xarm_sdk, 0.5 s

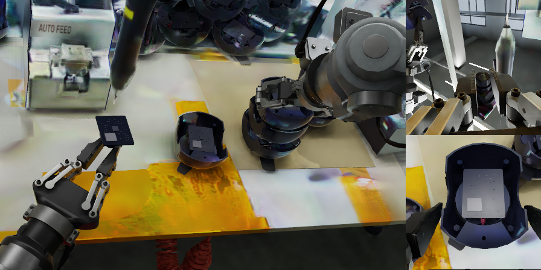R 589 -253 96, 49 -16 -86, -21 -98 6, 88. L 513 36 112, 74 -62 26, 64 77 0, 15. Camera -5 216 737, 61 -35 -71, -23 -94 27
right.set_servo_cartesian([588.5, -253.4, 95.7, 175.7, -30.7, -9.8])
right.set_gripper_position(741)
left.set_servo_cartesian([513.1, 36.4, 112.4, -0.3, 75.1, -39.9])
left.set_gripper_position(125)

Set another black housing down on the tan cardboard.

right.set_servo_cartesian([619.3, -289.2, 148.0, 177.6, -26.1, -10.9])
left.set_servo_cartesian([513.1, 36.4, 112.5, -0.5, 75.1, -40.1])
left.set_gripper_position(0)
